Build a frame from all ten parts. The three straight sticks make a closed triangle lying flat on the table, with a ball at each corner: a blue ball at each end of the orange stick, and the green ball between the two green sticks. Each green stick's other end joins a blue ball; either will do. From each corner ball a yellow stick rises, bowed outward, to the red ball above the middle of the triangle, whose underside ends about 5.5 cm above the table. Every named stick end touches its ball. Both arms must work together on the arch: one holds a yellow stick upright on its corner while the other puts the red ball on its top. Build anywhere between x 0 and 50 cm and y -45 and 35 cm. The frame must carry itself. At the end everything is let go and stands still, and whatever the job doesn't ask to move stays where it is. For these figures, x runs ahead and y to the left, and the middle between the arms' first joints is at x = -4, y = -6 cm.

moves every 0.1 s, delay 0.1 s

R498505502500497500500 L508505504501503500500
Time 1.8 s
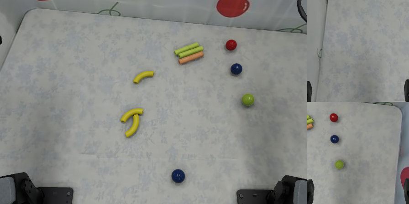C565 R586597328498588548600501501098 L411598329500589547600500499098

R497511505500495500500 L517510507501505499500
R494518508501492501500 L527516512502508499500
R491519510502489501500 L533516516504509499500
R491513509503489501500 L527510515506507499500
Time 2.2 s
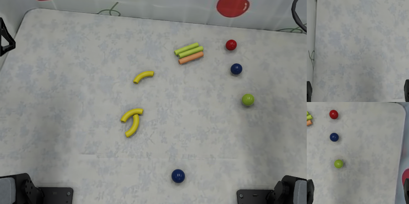C565 R586604330496589545600502506098 L419604331505590543599499490098

R490510511505488501500 L527508517507506498500
R489512512506487501500 L528508519508507498500
R488517512505486501500 L532511519508508498500
R487518512505485501479 L535513520508509497482
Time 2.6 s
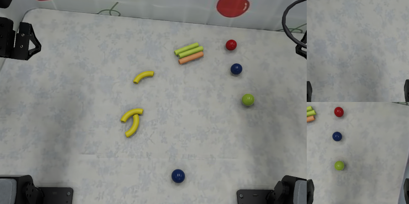C565 R584609332492589545599502514098 L427609334510589544598498481098

R487517514506484501479 L535513522508509497482
R487517514506484501489 L535512523508509497491
R486517515505483501488 L536514524507509496478
R486519516505483502488 L538517525506509496479
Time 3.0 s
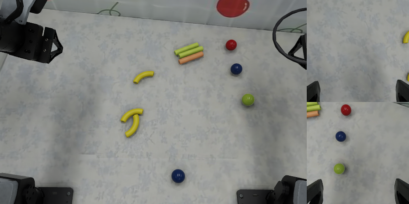C565 R582617335486588545596502526075 L438615339517587547595498469076

R485521516504483502493 L538518524505509496489
R485524515503483502487 L539518524506510496483
R484524515503483502487 L540517524506511495483
R484523515503483502493 L540517523506511495491
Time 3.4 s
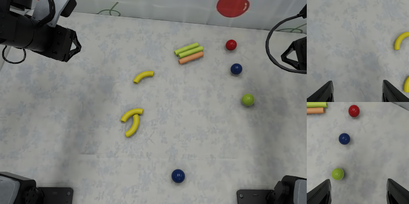C565 R579625339478587544591502541055 L451623345524585546590498458044

R484523515503483502500 L541517523506511495479
R484524514503482503500 L541517523506512495479
R484524513503483503500 L541517522506513496489
R484524513503483503500 L541517522506513496500
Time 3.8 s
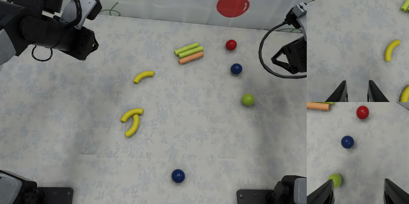C565 R577633343472587541585502553055 L462630351531583545585496448023

R483524513503483503500 L542517521506513496500
R483524513503483503500 L542516520506513496500
R483525512503482503500 L543516521506514495500
R483525511503482503500 L543514522506514495500
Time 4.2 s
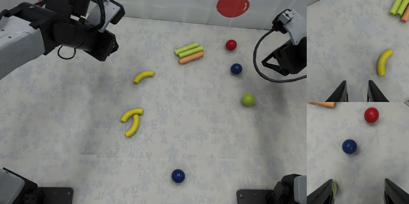C565 R574641347466586538577502564055 L474639355538582542578496438023

R483524510503483503500 L544510524507514495500
R483523509502484503500 L545507525508514494500
R483522508502484503500 L546506524508514494500
R484521508501485504500 L545508523508514494500
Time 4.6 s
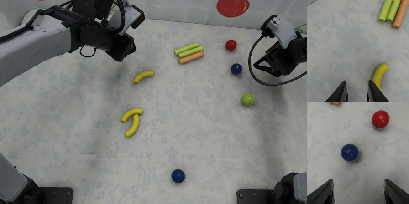C565 R572649351461585534567501574055 L485646361544581539570496429023

R485518507501486504500 L546510522507514494500
R486515506502487504500 L546511521507515494500
R486510507503488503500 L545511521507515495500
R487507507503490503500 L545511520506515495500
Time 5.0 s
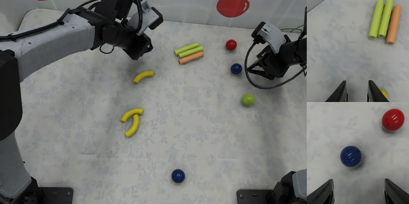C565 R570656352457585530559502581055 L497652367551578535560497420023

R488506506502491503500 L542510519506514495500
R489504506501492504500 L538509516505513495500
R490502505501493504500 L531507512504511495500
R490499504501495504500 L527505510504509496500
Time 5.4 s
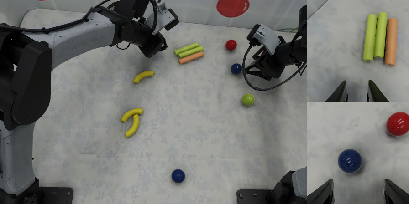C565 R569659354455585528555501584055 L506657371556576532552498415023

R491498501500496503500 L524503508504508496500
R491497501500496503500 L522502507503507496500
R491497500500497503500 L519502506503507496500
R492497500499497504500 L517502505502506497500
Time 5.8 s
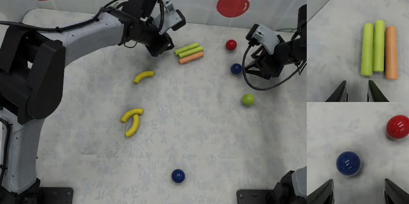C565 R568659355454584529553500585055 L512659374559575530547499412023

R493499499499498503500 L516502505502506497500
R496499498499499502500 L516502504502505497500
R497500497 L515503503502505497500
R498501497 L513504502501505498500
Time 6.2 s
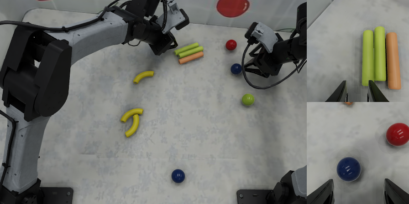C565 R567658355452583528551501586055 L514660375560574530545500410023

R499501497 L511502502501504498500
R500501498 L509500502501504498500
R500501498 L507500500501503498500
R500501498 L507500500500503498500
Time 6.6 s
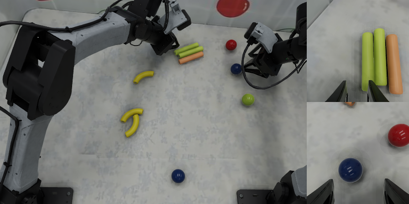C565 R567658355451583528551501586055 L515661376561574529543500410023

L507501500500503498500
L506501500
L504501499
L502500499
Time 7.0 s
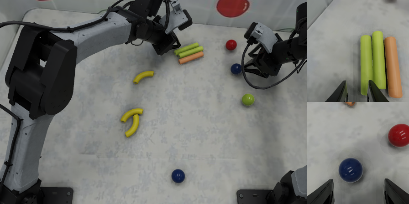C565 R567658355451583528551501586055 L517661376562573528541499409023

hold
hold
hold
L500499502
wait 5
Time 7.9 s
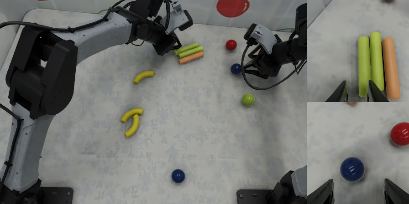C565 R567659354451583527551502586055 L517661376563572528541499409023

R498502500500495500500 L500502501
R496506501500490500500 L501504501500498500500
R493509501500485500500 L501506501
R491512503500483501500 L501507501
R490514502500481501500 L501509500500497500500
R490513501500481502500 L500510500499497501500
